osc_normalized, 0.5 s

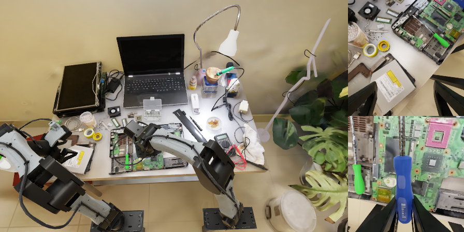R 266 109 88, 18 13 -97, 24 -97 -9, 20. L 251 414 194, 40 -41 -82, -70 -71 2, 77. Camera -84 4 904, 56 -2 -83, -3 -100 0

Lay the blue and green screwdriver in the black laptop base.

[-0.062, 0.360, -0.003, 0.041, 0.004, -0.086, 1.00, 0.000, 0.000, 0.000, 0.000, 0.000, 0.000, -0.58]
